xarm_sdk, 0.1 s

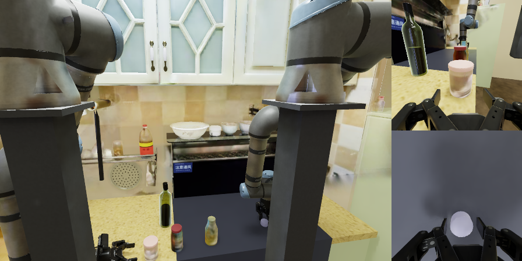R 463 -516 17, -1 0 -100, -95 -31 1, 64. L 338 210 51, 24 -95 -22, -97 -25 0, 87. Camera -435 53 815, 96 -16 -23, -16 -99 0
right.set_servo_cartesian([462.8, -516.4, 17.1, 179.3, 0.0, -71.9])
right.set_gripper_position(617)
left.set_servo_cartesian([337.8, 209.9, 51.0, 179.6, -77.4, -75.2])
left.set_gripper_position(843)

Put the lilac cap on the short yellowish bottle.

right.set_servo_cartesian([464.6, -516.1, 16.6, 179.6, -0.1, -71.9])
right.set_gripper_position(614)
left.set_servo_cartesian([337.9, 209.9, 50.9, 179.7, -77.4, -75.2])
left.set_gripper_position(850)
